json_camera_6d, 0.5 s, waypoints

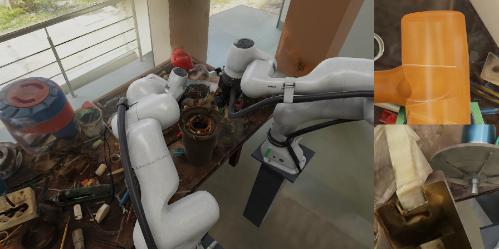R 170 -76 1138, -7 60 80, 85 -39 36, 37. L -106 -58 1435, -22 54 81, 35 -73 59, 51. Camera 1056, 0 -69 -73
{"right": {"position": [0.170, -0.076, 1.138], "rotation": [-0.526, -0.705, 0.476, 0.848, -0.386, 0.364], "gripper": 0.037}, "left": {"position": [-0.106, -0.058, 1.435], "rotation": [-0.912, -0.410, 0.024, 0.346, -0.733, 0.586], "gripper": 0.051}}

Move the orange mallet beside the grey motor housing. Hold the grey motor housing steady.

{"right": {"position": [0.170, -0.076, 1.139], "rotation": [-0.521, -0.707, 0.478, 0.850, -0.382, 0.362], "gripper": 0.000}, "left": {"position": [-0.098, -0.062, 1.403], "rotation": [-0.918, -0.396, 0.010, 0.319, -0.723, 0.613], "gripper": 0.010}}
